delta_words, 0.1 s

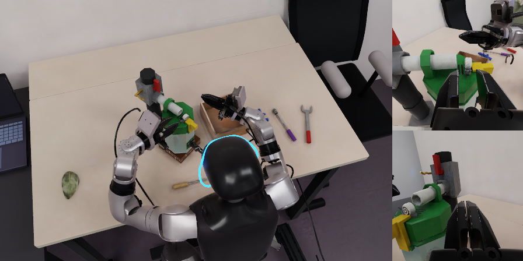R 27 848 650, -90 -24 35, 34 10 94, 0. L -70 828 544, 66 24 71, 73 3 -69, 22. Camera 1067, 0 85 53, 100 0 0

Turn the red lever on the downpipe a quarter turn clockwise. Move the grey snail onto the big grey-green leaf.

R left 55 up 36 near 6 ccw 12 tipleft 1 L right 3 up 2 away 1 tipnear 2 cw 1 tipright 1 close 1
